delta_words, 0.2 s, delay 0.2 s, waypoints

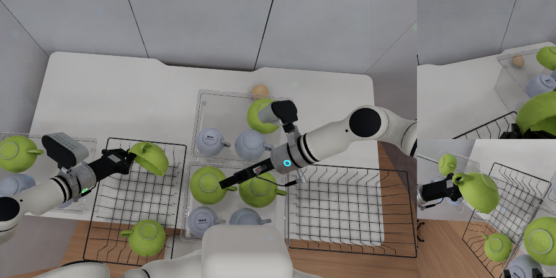R 49 719 116, -67 71 -20, 62 69 37, 31. L -201 792 201, 51 67 54, 82 -20 -53, 8. Camera 1032, 0 96 29, 100 0 0

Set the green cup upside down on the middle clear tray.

R left 27 up 20 away 21 tipnear 12 cw 11 tipright 3 open 1 L right 12 up 16 away 3 tipaway 13 cw 5 close 8
